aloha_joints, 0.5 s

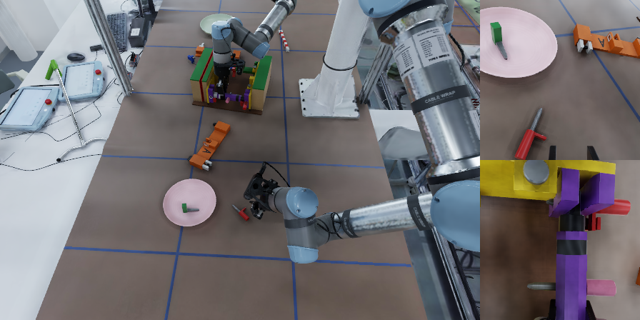R joints 32 -33 67 -72 117 -100, 500 62 64, -2 21 -98, 18 96 20, 31. L joints -46 -67 -87 -192 -112 -51, 345 618 102, 37 -46 -81, -42 -86 29, 36. Camera 377 1112 1026, 3 -58 -82, -100 -4 0
[-0.804, -1.172, -1.522, -3.343, -1.952, -0.898, 0.41, 0.560, -0.578, 1.168, -1.262, 2.038, -1.749, 0.35]

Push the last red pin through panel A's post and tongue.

[-0.799, -1.189, -1.387, -3.495, -1.907, -0.724, 0.41, 0.560, -0.578, 1.168, -1.262, 2.038, -1.749, 0.00]
